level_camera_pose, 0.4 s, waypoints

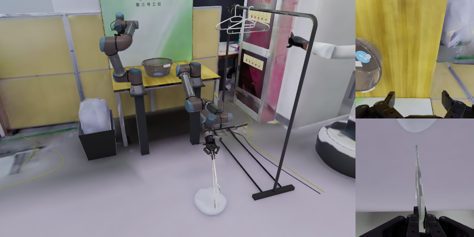R 241 1105 1417, 8 46 -88, 100 0 9, 10. L -585 449 2513, -13 89 44, -95 1 -30, 88. Camera 1614, -1 47 88, 100 2 0
R560776604508546412600500509010 L354612878487589544405501470088

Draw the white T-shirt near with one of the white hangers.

R560803606509538408599500510000
